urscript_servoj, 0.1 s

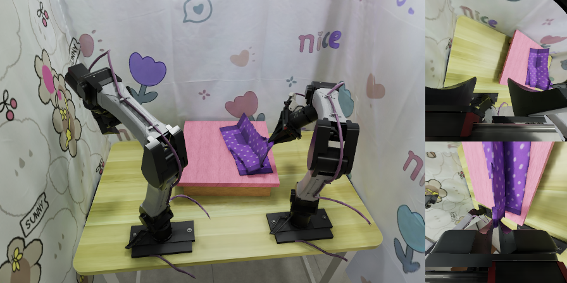R joints -16 70 66 -79 -45 -1, 196 -163 215, 29 65 -70, -10 -71 -70, 12. L joints 44 71 92 -82 36 18, 218 312 303, 68 -16 -72, 15 -93 35, 80. Camera -524 125 841, 76 -8 -65, -11 -99 0
servoj([-0.2872, 1.2245, 1.1601, -1.3758, -0.7873, -0.0189]) # right
rq_move(221) # right
servoj([0.7658, 1.2352, 1.5974, -1.4397, 0.6261, 0.3066]) # left
rq_move(22) # left

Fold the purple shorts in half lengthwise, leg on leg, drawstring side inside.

servoj([-0.3737, 1.2872, 1.0069, -1.2960, -0.9093, -0.1898]) # right
rq_move(255) # right
rq_move(19) # left
